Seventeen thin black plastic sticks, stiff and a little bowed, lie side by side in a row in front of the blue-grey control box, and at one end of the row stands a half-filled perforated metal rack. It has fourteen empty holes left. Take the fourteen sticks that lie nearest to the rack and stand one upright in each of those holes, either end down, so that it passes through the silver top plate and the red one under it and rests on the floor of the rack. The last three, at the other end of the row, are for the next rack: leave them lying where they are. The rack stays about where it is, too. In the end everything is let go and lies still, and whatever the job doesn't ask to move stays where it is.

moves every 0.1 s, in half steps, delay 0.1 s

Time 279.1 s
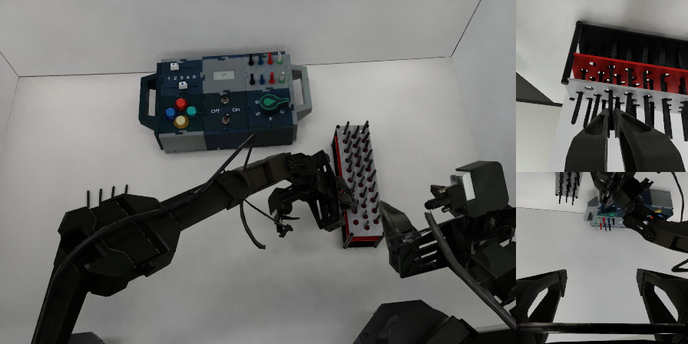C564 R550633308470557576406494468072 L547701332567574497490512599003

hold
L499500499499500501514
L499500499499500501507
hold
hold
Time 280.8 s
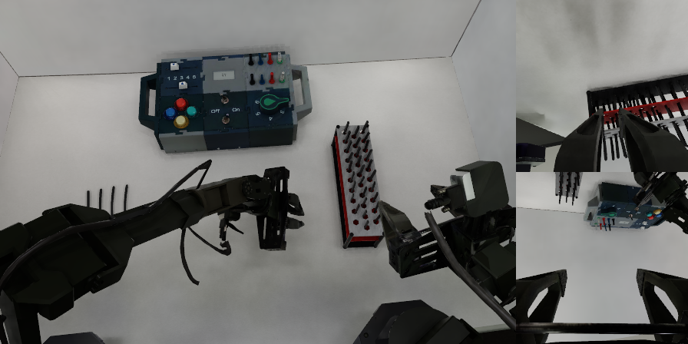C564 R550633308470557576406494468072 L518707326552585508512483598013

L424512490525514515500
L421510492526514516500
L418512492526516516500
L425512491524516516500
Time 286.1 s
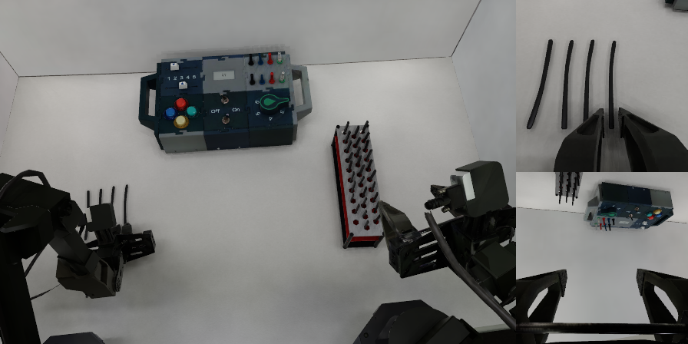C564 R550633308470557576406494468072 L426727330487567573598501517013

L503506500
L504506499
L503504500
L503506497
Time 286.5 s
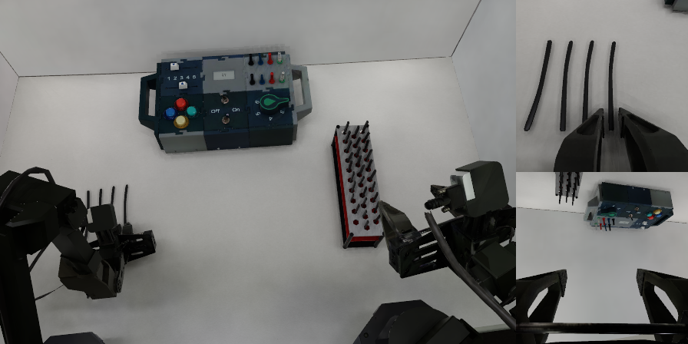C564 R550633308470557576406494468072 L426727331487566574598500517013

L503506497
L503506497
L503504497
L503506497
L501506499
L503506497
L503504497
L503506497
L503504500
L503506497497500500486
L503506497497500500486
L504506496
L506504497
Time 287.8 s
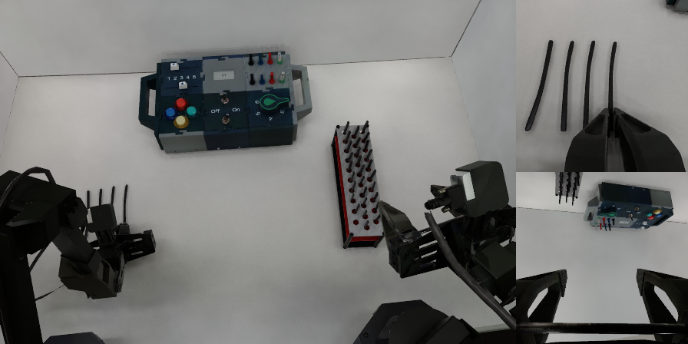C564 R550633308470557576406494468072 L426727331486566574598500518003

L504506496
L504506496
L504504499
L504506496
L506506497
L503504497
L504496499
L503490497
L503480497
L503470497
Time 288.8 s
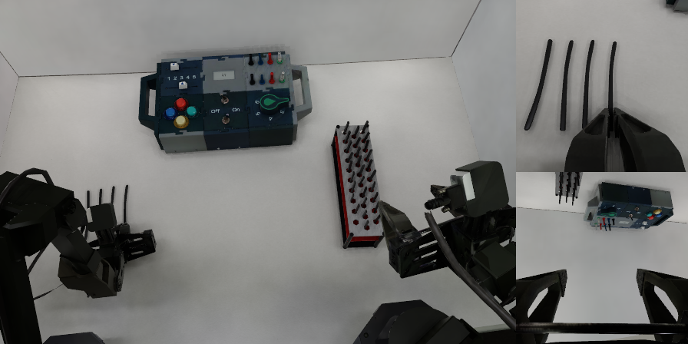C564 R550633308470557576406494468072 L426726331487568573598500518003

L501476499
L500484497
L499492496
L497494494
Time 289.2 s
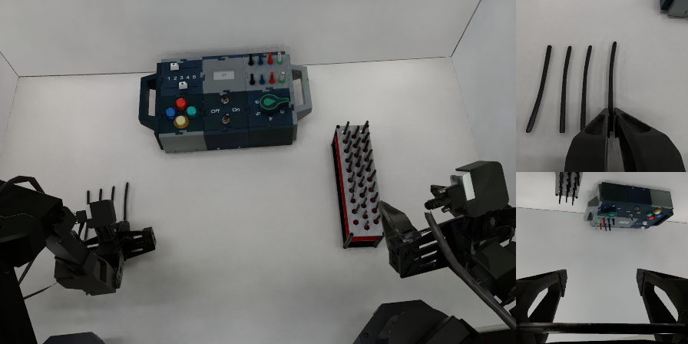C564 R550633308470557576406494468072 L427724331487568573598500517003

L499494496
L500492497
L499494499
hold
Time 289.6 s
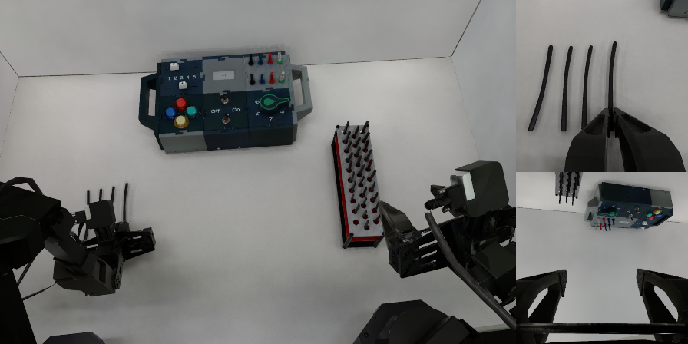C564 R550633308470557576406494468072 L426723331487567573599500517003

hold
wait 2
L504486502500500497498
L507472502500498494498
L523458503495492480498
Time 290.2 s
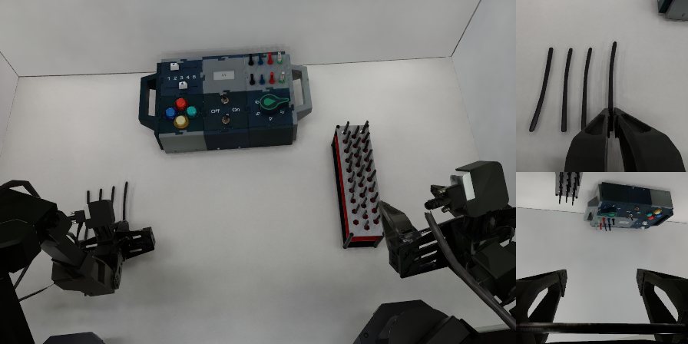C564 R550633308470557576406494468072 L427721331488567573598499518003

L539452507492488466498
L552456508490488460498
L558464509487488457498
L563472512485488459498
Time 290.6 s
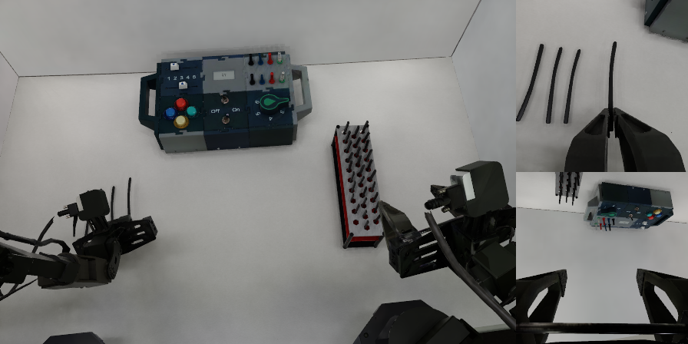C564 R550633308470557576406494468072 L434714330497573568594480526003

L566474514483488459498
L572478515480488461498
L573478516478488463498
L579478516477486464498
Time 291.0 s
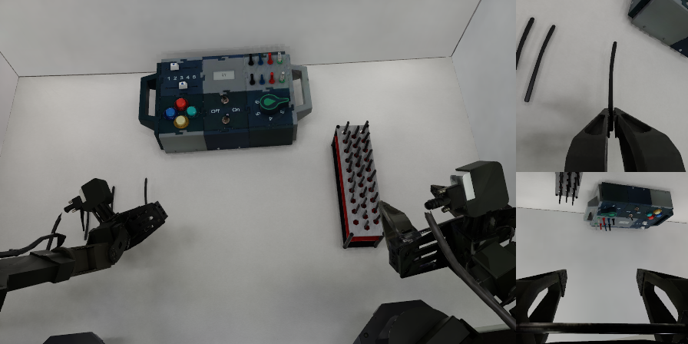C564 R550633308470557576406494468072 L445710331510581558585462538003

L582476516477486464498
L587472514475484463498
L589468515475482463498
L590468511474482467498
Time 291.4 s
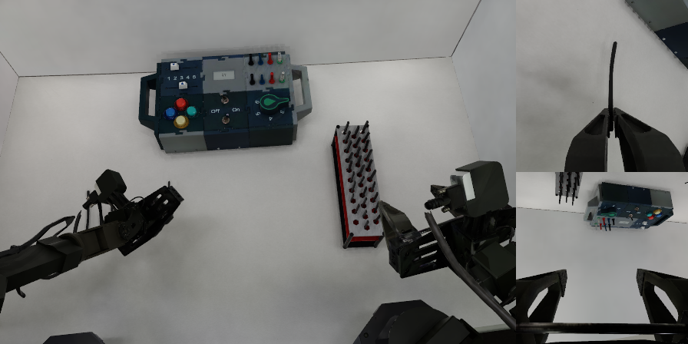C564 R550633308470557576406494468072 L458707331523585547569452554003

L590468511474486472498
L566476509485496484498
L565480507483494485498
L573480508478488482498
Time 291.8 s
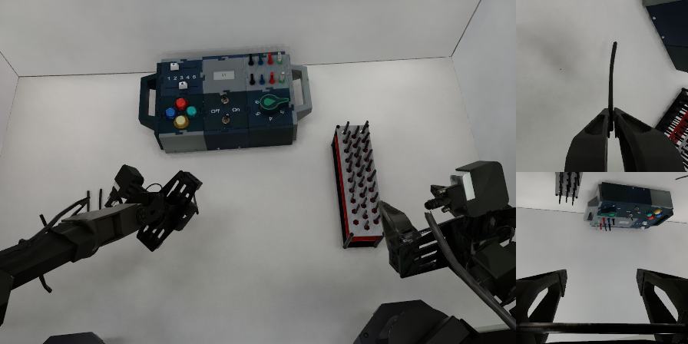C564 R550633308470557576406494468072 L470702332531587538557451566003

L566484506481490485498
L571482505481490485498
L578480503479486484498
L573480505481488485498
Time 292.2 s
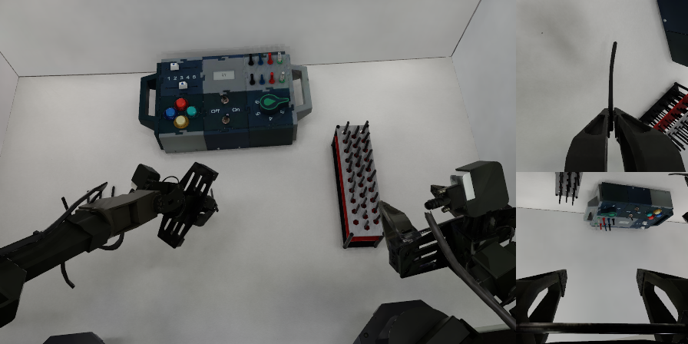C564 R550633308470557576406494468072 L481699331536588529546455577003

L578478503481488485498
L581474503476484484498
L578474503479486484498
L581472501481488485498
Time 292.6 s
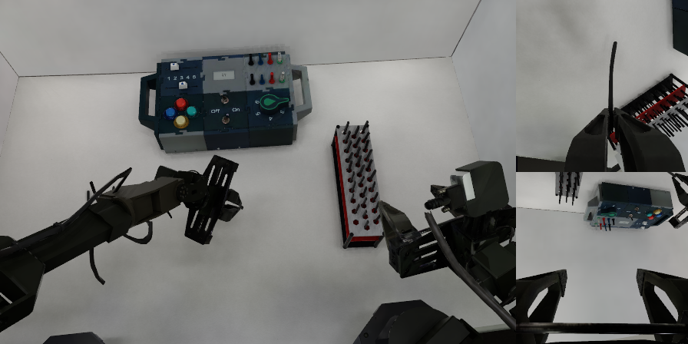C564 R550633308470557576406494468072 L493696330542588521535463586003

L581470501478486485498
L582468499479486487498
L582468496478486485498
L586466495478486485498
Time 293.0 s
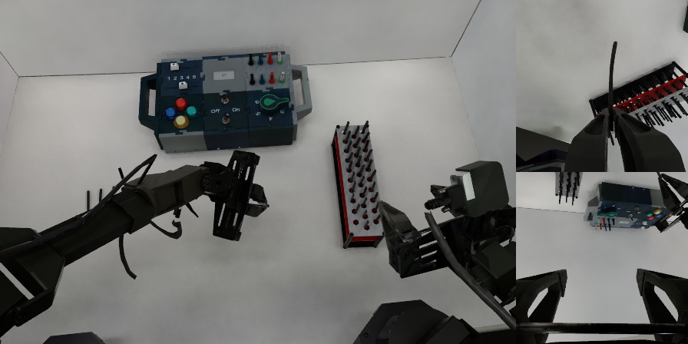C564 R550633308470557576406494468072 L506691329547587514524472593003

L586464495478486485498
L588462494478486485498
L586462495476486487498
L584462495478486485498
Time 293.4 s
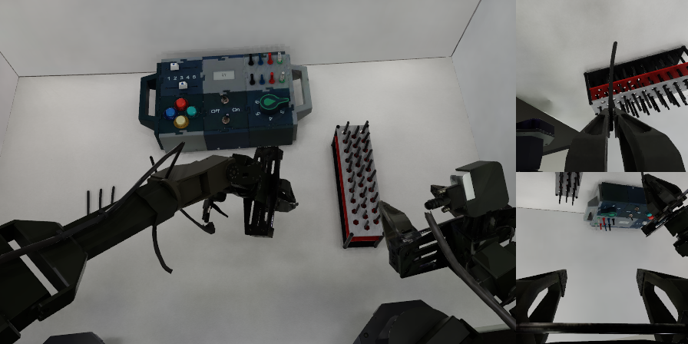C564 R550633308470557576406494468072 L519686327553585507513484598003

L585462497478484485498
L585460499476484484498
L578460501478486485498
L568466505482486487498
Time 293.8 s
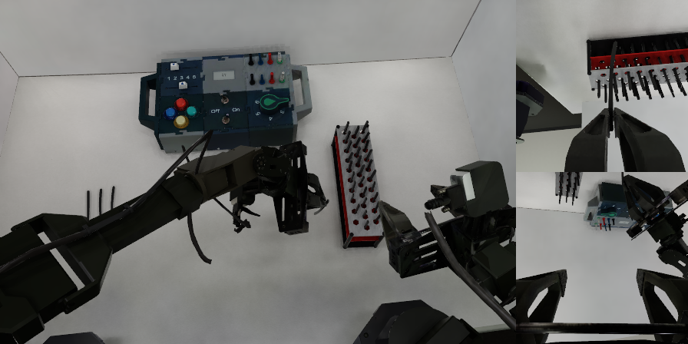C564 R550633308470557576406494468072 L532681326559581501502498600003

L559470504485488487498
L551474504486490488498
L544476505488492490498
L538480502490492493498
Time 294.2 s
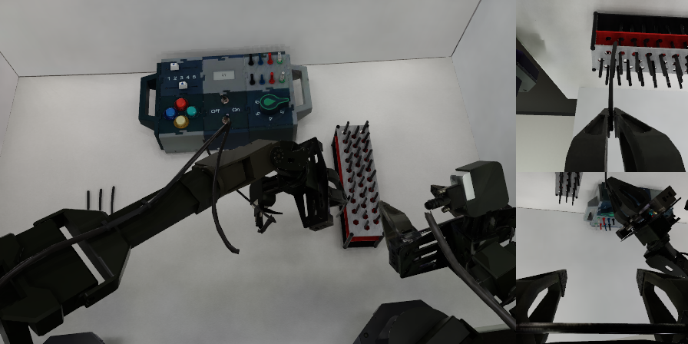C564 R550633308470557576406494468072 L540678326563577498496506600003

L534480504493494493498
L524482502494496494498
L521486505494496494498
L524490505494496494498
